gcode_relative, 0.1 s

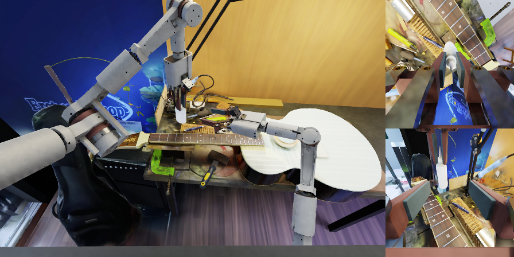R 592 -63 230, 53 80 -29, 83 -56 0, 60. L 632 39 246, 0 1 -100, -72 69 0, 15. Base. Head 0 48. Camera 113 -1 696, 67 -1 -75, -1 -100 0

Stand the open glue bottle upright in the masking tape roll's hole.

T1 G91 G1 X2.0 Y5.0 Z1.6 A0.9 B-0.9 C0.1 S60.4
T2 G91 G1 X-3.7 Y-6.3 Z2.1 A-0.1 B0.4 C1.6 S0.0
